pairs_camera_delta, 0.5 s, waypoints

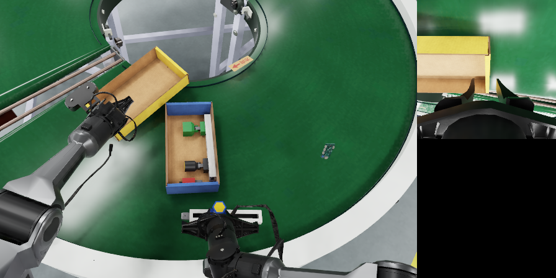R 21 175 783, -5 -19 98, 100 2 6, 33. L -275 -47 881, -32 -4 95, -72 66 -22, 30. Camera 850, 5 -48 -88

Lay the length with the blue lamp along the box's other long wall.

R: position x=-7 y=-45 z=-23 rotation rx=-9.1 ry=-4.8 rz=+21.0 grip=-33 | L: position x=-7 y=+11 z=+14 rotation rx=-2.0 ry=-1.4 rz=+0.4 grip=-1
